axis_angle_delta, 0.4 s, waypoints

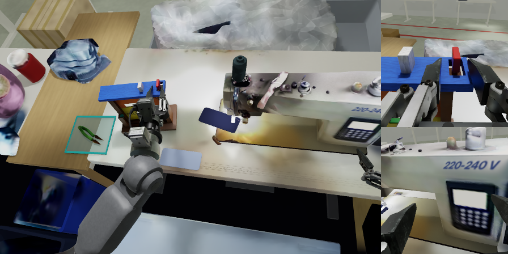R 421 -338 220, 93 24 -27, 25 -97 -1, 88. L 605 247 230, 99 7 -15, 7 -100 0, 31. Camera 154 -2 870, 44 18 -88, 8 -98 -16

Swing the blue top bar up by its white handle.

left position: -2.3 3.5 0.6; rotation: -0.41 -0.45 -0.79 0.4; gripper: 3.2
